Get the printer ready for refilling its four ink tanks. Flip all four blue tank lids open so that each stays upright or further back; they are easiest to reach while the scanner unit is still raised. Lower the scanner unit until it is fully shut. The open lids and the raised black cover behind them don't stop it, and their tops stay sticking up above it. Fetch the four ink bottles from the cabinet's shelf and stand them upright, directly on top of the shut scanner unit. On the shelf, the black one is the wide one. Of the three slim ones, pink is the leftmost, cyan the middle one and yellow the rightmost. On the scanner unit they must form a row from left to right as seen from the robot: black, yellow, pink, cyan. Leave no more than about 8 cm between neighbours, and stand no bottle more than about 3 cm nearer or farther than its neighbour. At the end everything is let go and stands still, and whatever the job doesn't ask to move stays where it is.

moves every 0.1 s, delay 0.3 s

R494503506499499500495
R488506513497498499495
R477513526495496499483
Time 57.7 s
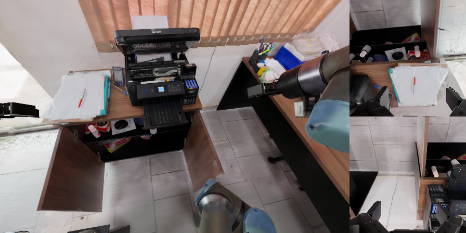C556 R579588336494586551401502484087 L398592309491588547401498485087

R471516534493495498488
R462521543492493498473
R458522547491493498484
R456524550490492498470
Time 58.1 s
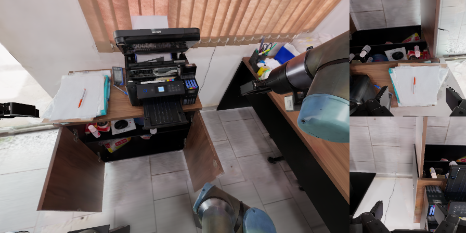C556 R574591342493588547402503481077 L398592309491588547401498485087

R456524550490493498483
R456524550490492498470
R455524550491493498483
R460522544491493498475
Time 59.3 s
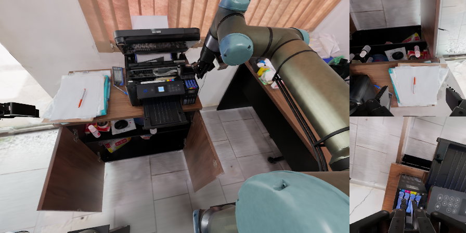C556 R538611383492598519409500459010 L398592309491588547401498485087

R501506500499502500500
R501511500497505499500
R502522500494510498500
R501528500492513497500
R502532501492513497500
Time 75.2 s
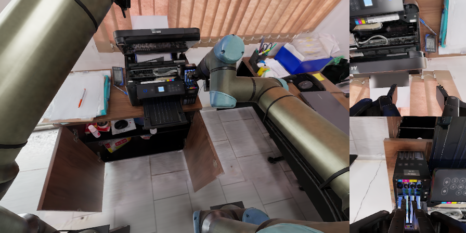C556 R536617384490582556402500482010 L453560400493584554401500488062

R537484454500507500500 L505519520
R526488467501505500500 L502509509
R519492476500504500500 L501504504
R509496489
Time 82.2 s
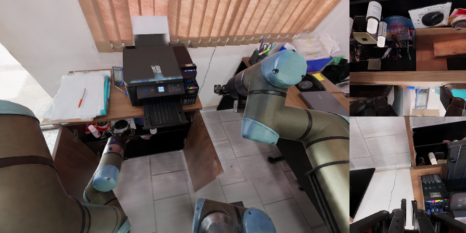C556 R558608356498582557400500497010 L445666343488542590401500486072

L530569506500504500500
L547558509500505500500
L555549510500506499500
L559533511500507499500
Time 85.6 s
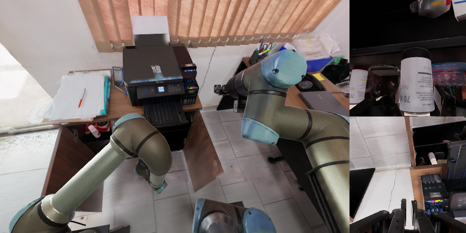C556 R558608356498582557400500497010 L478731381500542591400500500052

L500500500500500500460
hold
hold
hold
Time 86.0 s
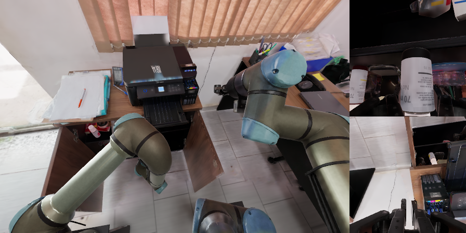C556 R558608356498582557400500497010 L478731381500542591400500500048

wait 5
L500492496
L500484492
L501480477
L501483466
L495484449
L490481442500499500490
L475478444500497500490
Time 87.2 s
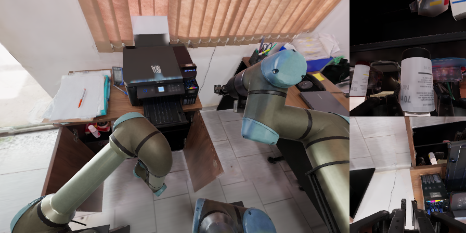C556 R558608356498582557400500497010 L478726376500542591400500500048

L465477452501496500490
L449474465501494500490
L444471471500494500490
L445458479500493500490
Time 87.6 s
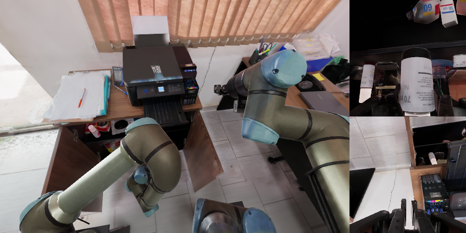C556 R558608356498582557400500497010 L472720357498542591400500498048

L452447482500494499490
L466434488500496499490
L476430491500497500490
L489425496
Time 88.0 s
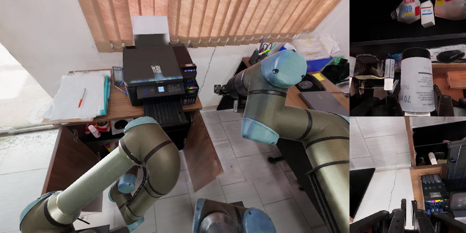C556 R558608356498582557400500497010 L453707346491542590401500490048

L495424498
L500423500
L500423500
L500423500
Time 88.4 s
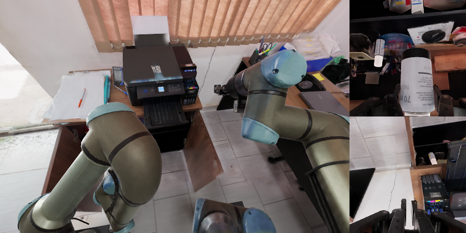C556 R558608356498582557400500497010 L445682343487542590401499486048

L499423500
L500423500
L500423500
L504423503
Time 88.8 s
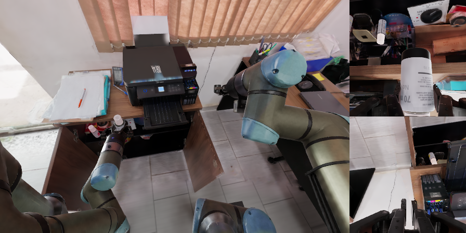C556 R558608356498582557400500497010 L445654343487542590401499486048

L506424506
L513427513
L517430518
L523445525
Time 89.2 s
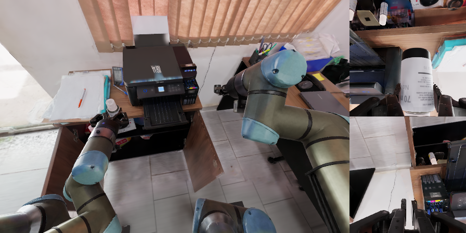C556 R558608356498582557400500497010 L445626344487542590401499486048

L524457528
L519476542
L513482553
L502494566
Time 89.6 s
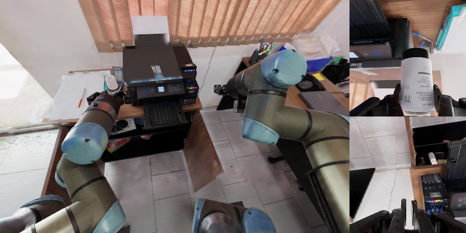C556 R558608356498582557400500497010 L452603351487542590401500486048

L496499571
L491504568
L492504561
L494509543
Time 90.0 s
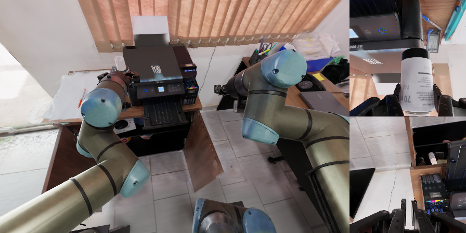C556 R558608356498582557400500497010 L456597371487542590401500486048

L495515531
L498517514
L499515507
L500509501
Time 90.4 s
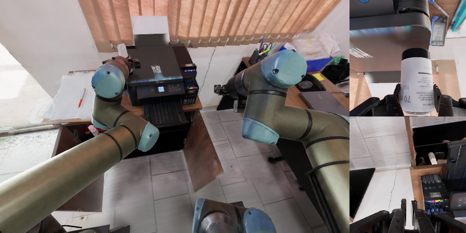C556 R558608356498582557400500497010 L453600391487542590401500486048

L499505500
hold
hold
hold
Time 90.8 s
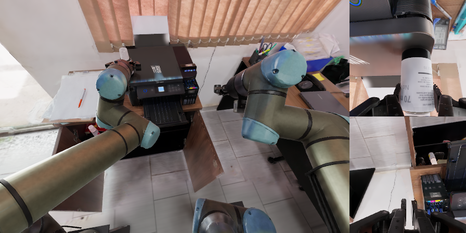C556 R558608356498582557400500497010 L453605394487542590401500486048

hold
L500499500500500499521
L500499500500500499521
L500500500500500500521
L500500500500500500516
hold
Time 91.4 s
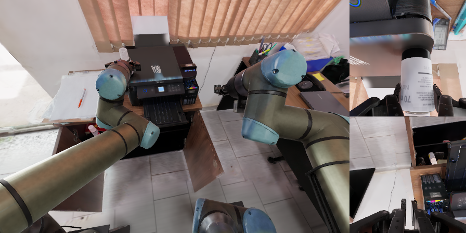C556 R558608356498582557400500497010 L453605394488542590401500486050

hold
hold
hold
hold
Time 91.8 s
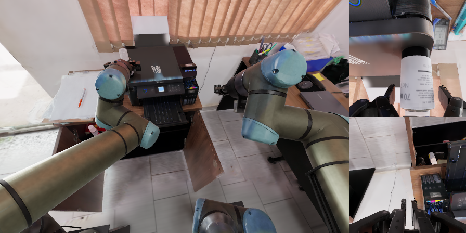C556 R558608356498582557400500497010 L453605394488542590401500486069

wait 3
L501499491
L503498482
L505497463
L507496452
L508497437
L508497431
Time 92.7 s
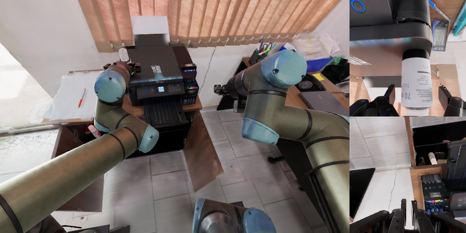C556 R558608356498582557400500497010 L454605389488542590401500486069

L501503432
L495506438
L484517452500500500493
L479523461500500500493
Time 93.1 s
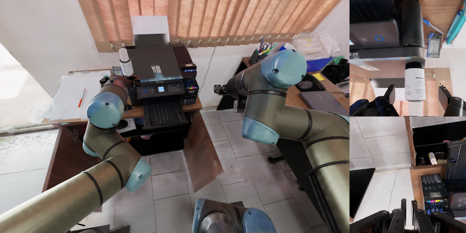C556 R558608356498582557400500497010 L456604367488542590401500486069

L476542472500500500490
L479554476
L484567483
L489571488
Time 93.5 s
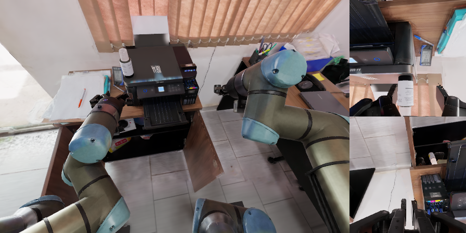C556 R558608356498582557400500497010 L450611350488542590401500486062

L495574494
L497574497
L499574499
L500574499
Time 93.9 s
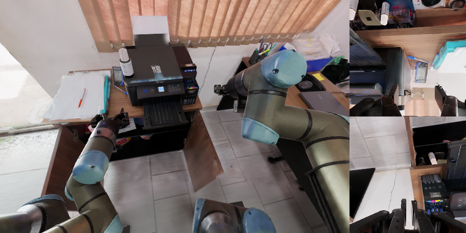C556 R558608356498582557400500497010 L445634344488542590401501486059

L500575499
L500575499
L504574501
L509573504
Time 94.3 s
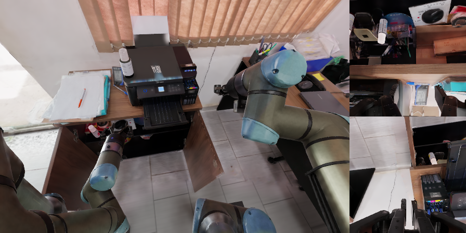C556 R558608356498582557400500497010 L445661343488542590401501486059

L522566508500501501500
L531561512500502501500
L547546517
L555538521500503500500
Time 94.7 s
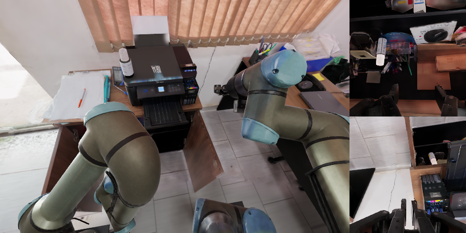C556 R558608356498582557400500497010 L447688344488542590401500486059

L565523523
L567517524500503500500
L569510525500503499500
L569509526500504499500
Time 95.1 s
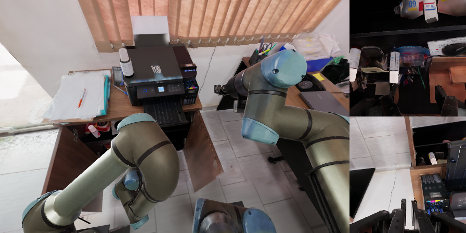C556 R558608356498582557400500497010 L464705350490542590401500489059

L569509525500503500500
L569508525501503500500
L560507522
L552508520500503500500
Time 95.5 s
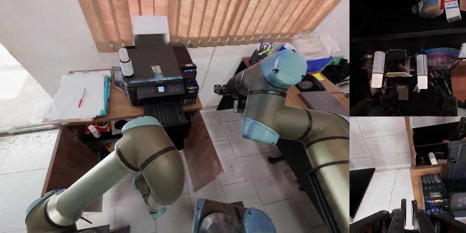C556 R558608356498582557400500497010 L489710360494543590400500493059

L537506513
L527505510
L512503504
L505501502
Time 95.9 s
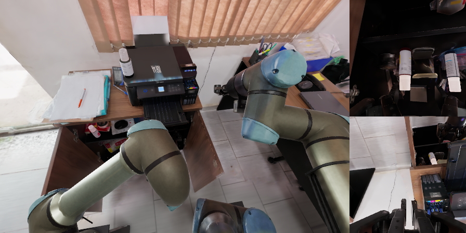C556 R558608356498582557400500497010 L510712367497542591400500496059

hold
hold
L500501509
L500501519
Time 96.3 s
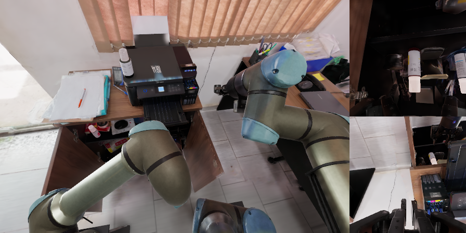C556 R558608356498582557400500497010 L515713369498542591400500497059

L499502535
L498503543
L497505546
L497507543
L498509537
